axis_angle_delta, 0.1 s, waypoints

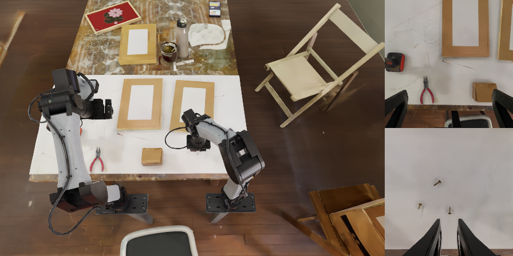R 236 -94 46, 1 1 -100, 0 -100 -1, 21. L 274 278 319, 47 0 -88, 3 -100 2, 98. Camera -160 -49 1002, 47 -2 -88, -2 -100 2

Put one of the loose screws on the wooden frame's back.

right position: -0.5 0.1 -3.1; rotation: -0.10 0.41 -0.91 1.9; gripper: 2.0
